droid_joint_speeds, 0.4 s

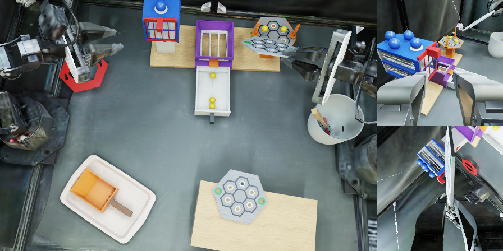R joints -27 -41 55 2 5 125, 152 -157 266, 43 84 -34, -66 3 -75, 4. L joints 30 -55 61 9 8 -9, 151 214 270, 49 -83 -27, -86 -51 0, 29. Camera -225 24 916, 29 2 -96, 10 -99 1

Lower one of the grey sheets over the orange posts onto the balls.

[-0.45, 0.14, 0.28, -1.02, -0.87, 0.29, 1.00, 0.00, 0.00, 0.00, 0.00, 0.00, 0.00, 0.54]
